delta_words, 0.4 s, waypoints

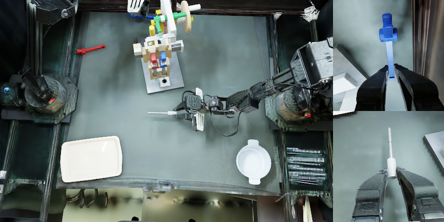R 25 921 252, -85 52 2, 1 -2 100, 12. L -95 921 680, 15 99 -5, 19 2 98, 8. Camera 972, -1 96 27, 100 1 0

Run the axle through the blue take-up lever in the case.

R right 31 up 123 away 51 tipaway 22 ccw 8 tipleft 9 close 12 L left 2 up 142 near 31 tipaway 1 cw 2 tipright 3 close 8
